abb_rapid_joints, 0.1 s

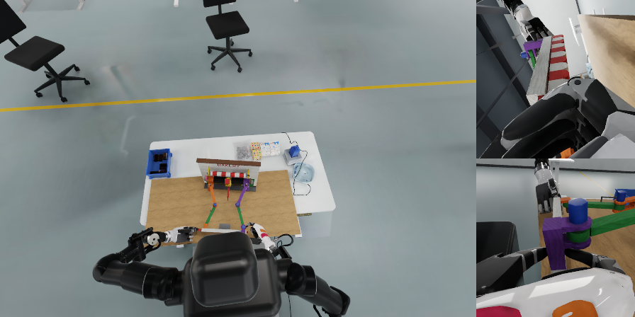R joints -23 -28 42 114 -96 -24 -3, 215 -54 159, 8 96 -26, 100 -7 6, 17, tips -24 125 188, -26 164 194, -32 130 140, -50 131 137, -69 135 136. L joints -21 49 -17 -82 -4 -22 22, 243 180 109, 16 -98 10, 37 -4 -93, 0, tips 24 135 185, 25 160 190, 33 132 138, 50 134 137, 68 137 134. Camera 8 -25 1314, 49 -1 -87, -2 -100 0
T_ROB_R: MoveAbsJ [-23.1,-27.8,42.2,113.8,-95.5,-23.9,-2.7], vmax, fine, tool0;
T_ROB_R: g_MoveTo 16.6;
T_ROB_R: Set_thumb [-24.2,124.6,187.5];
T_ROB_R: Set_index [-25.8,164.3,194.2];
T_ROB_R: Set_middle [-32.5,129.8,140.0];
T_ROB_R: Set_ring [-50.0,130.8,137.4];
T_ROB_R: Set_little [-69.3,135.4,136.0];
T_ROB_L: MoveAbsJ [-21.0,49.5,-17.3,-82.4,-4.2,-21.6,21.9], vmax, fine, tool0;
T_ROB_L: g_MoveTo 0.2;
T_ROB_L: Set_thumb [23.6,135.1,185.4];
T_ROB_L: Set_index [24.7,160.4,190.4];
T_ROB_L: Set_middle [32.8,132.1,138.5];
T_ROB_L: Set_ring [49.8,134.0,136.9];
T_ROB_L: Set_little [68.3,136.7,134.5];

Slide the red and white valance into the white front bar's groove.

T_ROB_R: g_MoveTo 0.0;
T_ROB_R: Set_thumb [-24.3,124.3,187.6];
T_ROB_L: MoveAbsJ [-20.8,49.1,-17.2,-83.1,-4.0,-20.7,21.7], vmax, fine, tool0;
T_ROB_L: g_MoveTo 0.0;
T_ROB_L: Set_thumb [23.6,135.0,185.4];
T_ROB_L: Set_index [24.7,160.6,190.6];
